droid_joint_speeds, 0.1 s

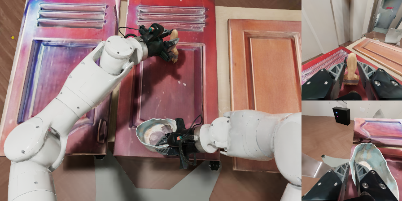R joints -146 86 99 -112 90 -37 15, 294 8 126, -14 69 -71, 98 18 -1, 8. L joints 31 -64 -25 -62 -55 23 -16, 656 7 177, 60 -64 -48, -71 -70 5, 27. Camera 176 27 1001, 29 3 -96, 11 -99 0

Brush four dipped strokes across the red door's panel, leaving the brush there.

[0.00, 0.00, 0.00, 0.00, 0.00, 0.00, 0.00, 0.95, -0.02, -0.16, 0.01, 0.06, 0.01, 0.03, 0.10, 1.00]
